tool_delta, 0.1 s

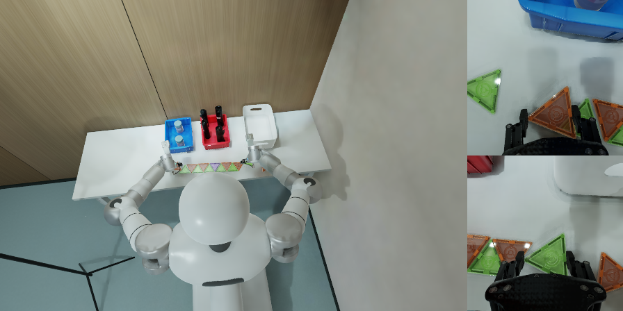R 71 1341 772, -8 93 36, 99 3 14, 59. L -386 1344 741, -11 91 40, 94 -4 35, 59. Camera 1385, -1 85 52, 100 2 0

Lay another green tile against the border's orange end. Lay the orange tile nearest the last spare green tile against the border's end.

R498496498504500494495 L506500499492500517496
